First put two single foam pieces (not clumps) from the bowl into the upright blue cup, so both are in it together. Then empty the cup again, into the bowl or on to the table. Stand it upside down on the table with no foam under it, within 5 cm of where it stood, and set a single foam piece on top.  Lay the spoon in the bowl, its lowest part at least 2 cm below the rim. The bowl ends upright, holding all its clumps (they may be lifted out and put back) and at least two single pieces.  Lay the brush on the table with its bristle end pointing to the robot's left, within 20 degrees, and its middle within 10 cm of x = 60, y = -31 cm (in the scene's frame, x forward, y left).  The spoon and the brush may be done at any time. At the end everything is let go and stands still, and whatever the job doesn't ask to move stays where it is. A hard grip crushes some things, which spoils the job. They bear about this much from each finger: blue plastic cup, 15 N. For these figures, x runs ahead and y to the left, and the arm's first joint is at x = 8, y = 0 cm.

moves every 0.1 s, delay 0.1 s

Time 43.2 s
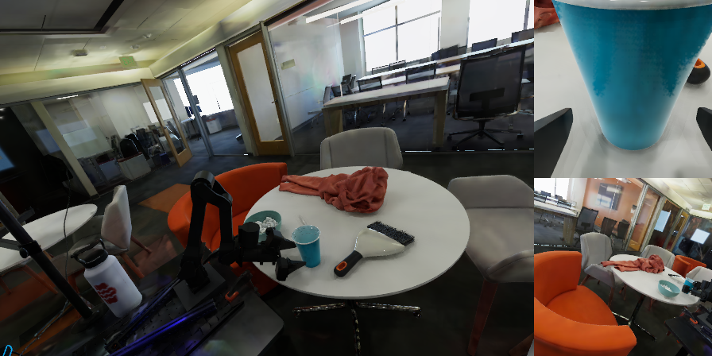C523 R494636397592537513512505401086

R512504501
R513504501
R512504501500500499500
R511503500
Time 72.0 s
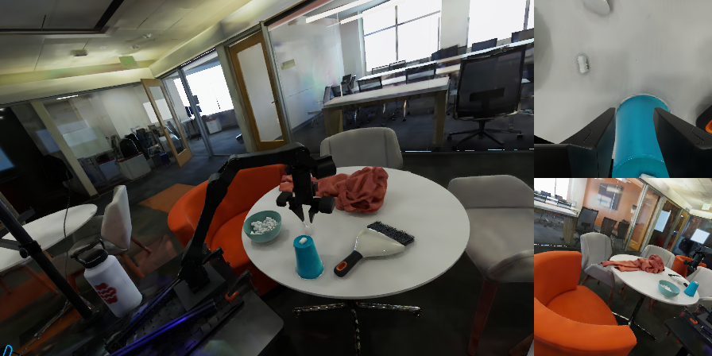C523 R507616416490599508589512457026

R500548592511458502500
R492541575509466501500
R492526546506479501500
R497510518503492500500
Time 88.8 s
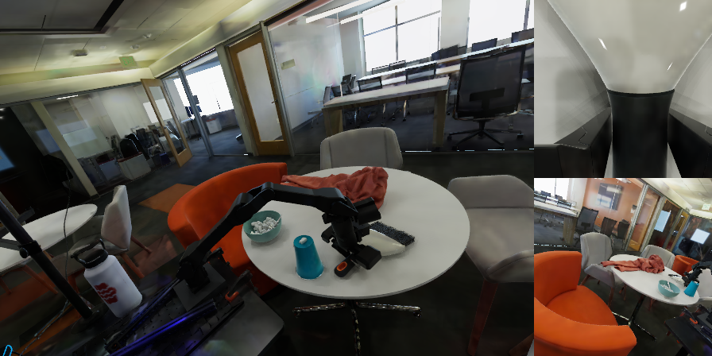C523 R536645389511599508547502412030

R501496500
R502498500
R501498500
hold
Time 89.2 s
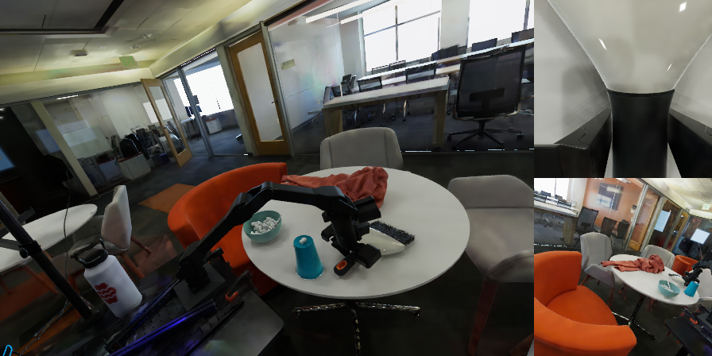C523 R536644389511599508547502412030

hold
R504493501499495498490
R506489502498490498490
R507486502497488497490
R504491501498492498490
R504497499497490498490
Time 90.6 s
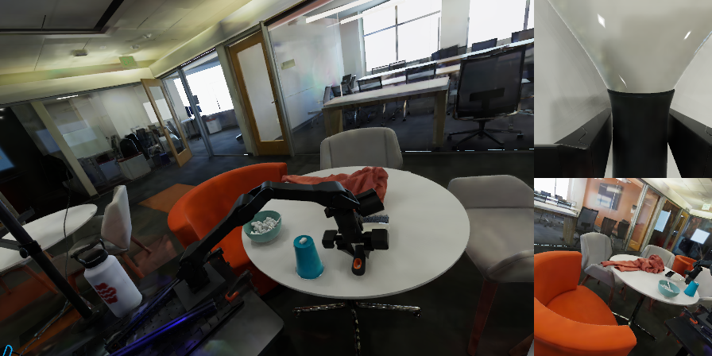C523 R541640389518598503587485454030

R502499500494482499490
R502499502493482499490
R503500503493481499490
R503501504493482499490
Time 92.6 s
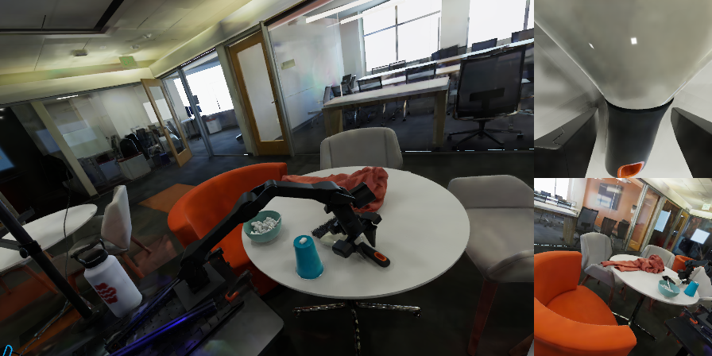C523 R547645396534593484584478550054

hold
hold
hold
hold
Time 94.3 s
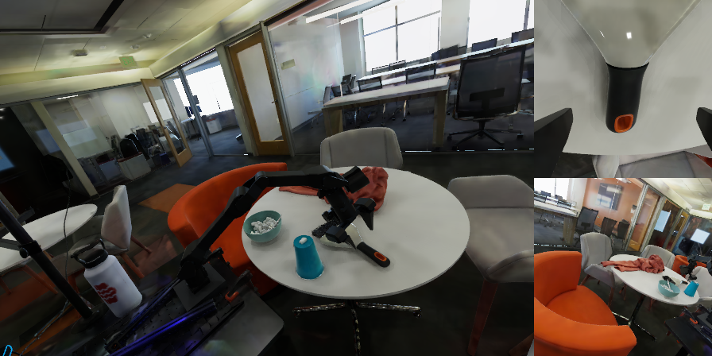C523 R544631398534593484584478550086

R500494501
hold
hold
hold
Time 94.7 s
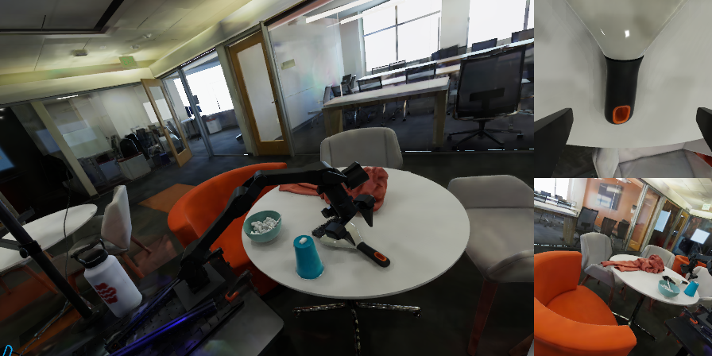C523 R544628398534593484584478550086

hold
hold
hold
hold
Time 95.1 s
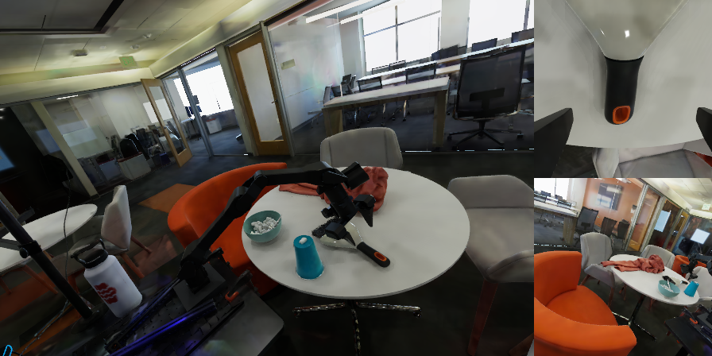C523 R544628398534593484584478550086

hold
hold
hold
hold
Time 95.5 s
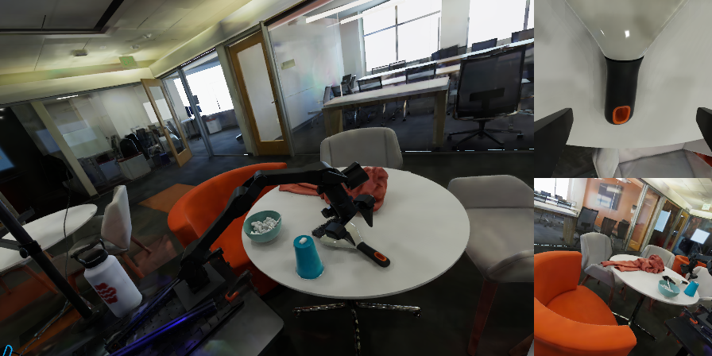C523 R543628398534593484584478550086

hold
hold
hold
hold
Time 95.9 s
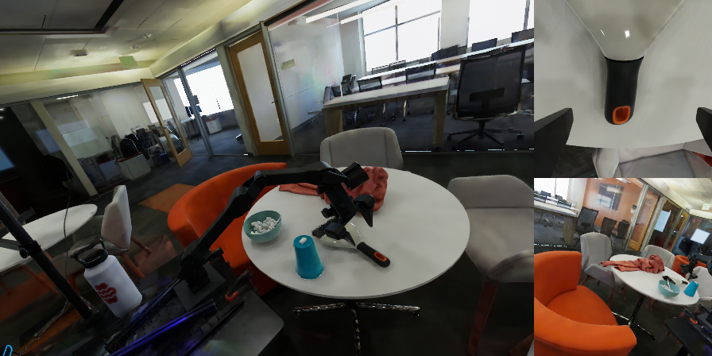C523 R543628398534593484584478550086

done
